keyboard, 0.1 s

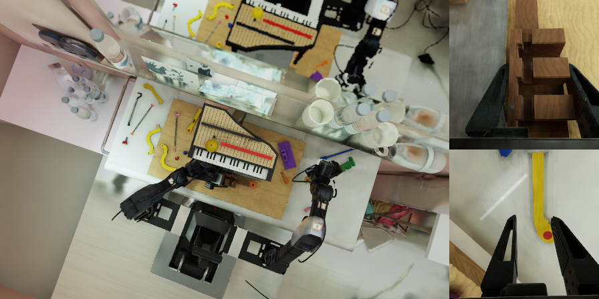R 403 1228 -34, 27 94 22, 51 6 -86, 31. L 11 1197 -58, 82 52 -24, -29 1 -96, 49. Camera 1296, 0 100 6, 100 0 0

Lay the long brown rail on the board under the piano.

R> d2 f1 x1 L> x12
